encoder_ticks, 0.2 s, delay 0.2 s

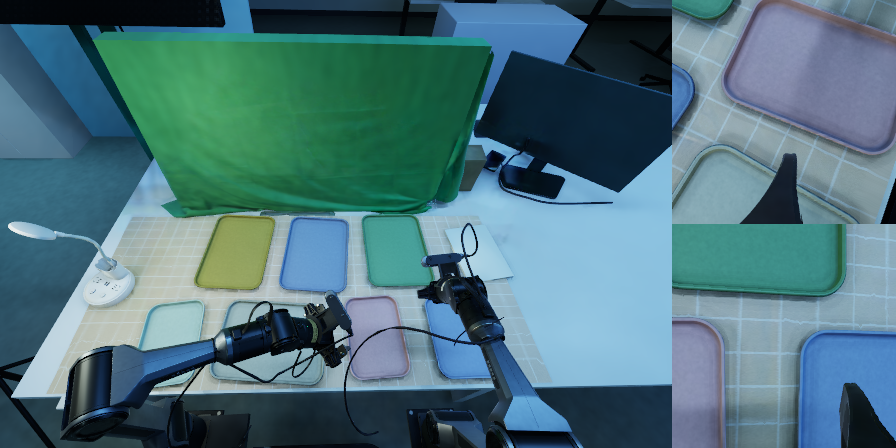R joints -1 72 -50 -12 46 1, 299 -335 167, 44 -17 -88, 2 -98 20, 24. L joints -68 88 -63 5 36 -3, 183 -53 169, 26 -50 -83, -89 -46 0, 76. Camera -43 -36 870, 63 -2 -78, 0 -100 2
2042,2870,1480,1908,2566,2058,24,1279,3052,1337,2106,2455,2012,76

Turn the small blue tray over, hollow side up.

2036,2866,1475,1920,2574,2052,25,1279,3052,1337,2106,2455,2012,76
